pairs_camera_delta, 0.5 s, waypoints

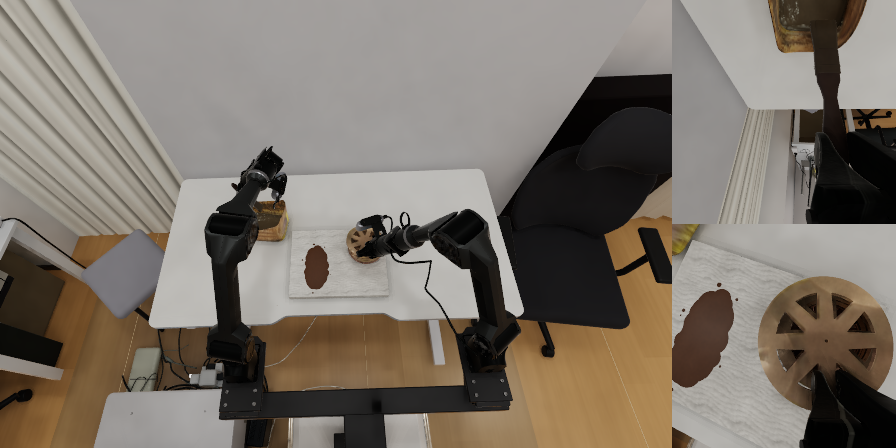R 114 83 1179, -25 18 95, 91 -28 29, 14. L -291 -105 1123, -55 27 79, -14 91 -40, 19. Camera 1166, -3 -51 -86

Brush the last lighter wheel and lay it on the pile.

R: position x=+6 y=-1 z=+19 rotation rx=+3.7 ry=+3.8 rz=-4.1 grip=-14 | L: position x=-25 y=-12 z=+14 rotation rx=-2.4 ry=-3.1 rz=+4.4 grip=-19
